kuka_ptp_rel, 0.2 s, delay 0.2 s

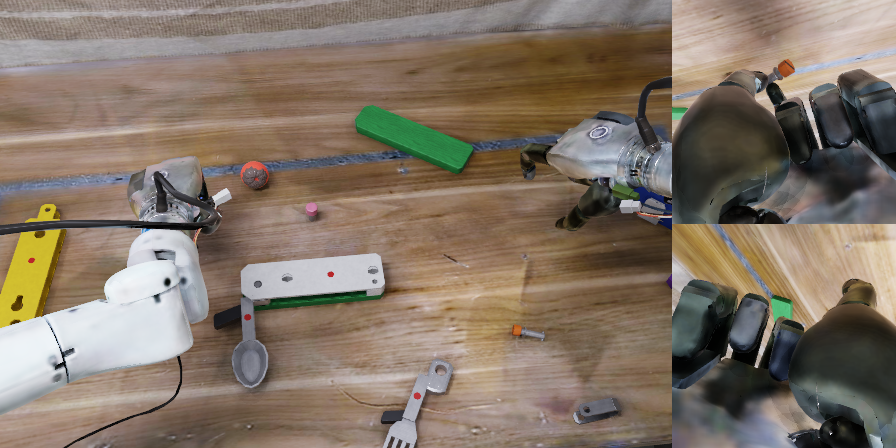R joints -53 -66 6 -112 -31 14 32, 539 -310 141, 20 6 -98, -94 -28 -20, 62, tips -17 -124 248, -16 -198 249, 5 -144 145, 30 -140 147, 46 -147 132. L joints -7 45 88 -104 -15 59 27, 657 122 67, 33 -16 -93, 87 44 23, 3, tips -40 157 227, -40 170 226, -22 150 141, 1 149 140, 15 160 128. Camera 29 42 881, 57 -9 -82, -15 -99 0

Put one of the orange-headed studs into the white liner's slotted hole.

R: GRIP(65.0)
L: PTP_REL {A1 0.38, A2 3.45, A3 3.24, A4 -0.53, A5 5.91, A6 -5.69, A7 3.59}
L: GRIP(0.0)
